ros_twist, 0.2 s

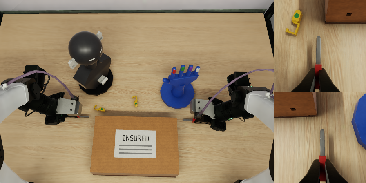R 264 -220 32, 2 57 -82, 100 -6 -2, 7. L 285 209 32, -4 -58 -81, -100 5 1, 7. Camera 6 -1 871, 40 -1 -92, -1 -100 1

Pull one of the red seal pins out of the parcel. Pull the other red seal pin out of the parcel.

right_twist: {linear: {x: 0.004, y: -0.003, z: -0.028}, angular: {x: 0.00, y: 0.01, z: 0.01}}
right_gripper: {position: 0.000}
left_twist: {linear: {x: 0.006, y: 0.003, z: -0.028}, angular: {x: 0.00, y: 0.00, z: 0.00}}
left_gripper: {position: 0.000}
